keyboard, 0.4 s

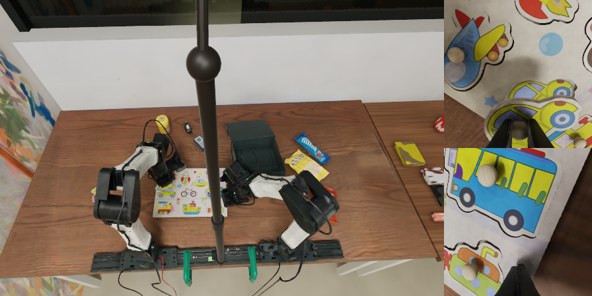R 18 978 406, -42 90 8, 86 38 33, 0. L -229 938 471, 0 100 2, 66 1 -75, 12. Camera 997, 0 82 57, 100 0 0

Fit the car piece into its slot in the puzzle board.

L> d2 f9 s2 k1 x12
